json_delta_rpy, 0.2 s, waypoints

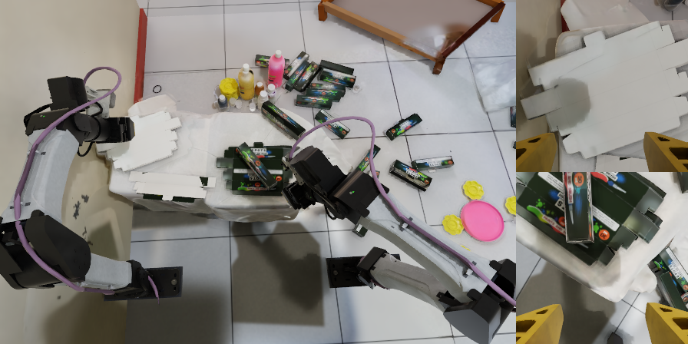R 222 -126 137, 35 22 -91, 55 -84 0, 55. L 401 358 141, 41 0 -91, 0 -100 0, 59. Camera 33 -8 846, 31 -2 -95, -5 -100 0

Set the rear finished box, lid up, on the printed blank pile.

{"done": true}
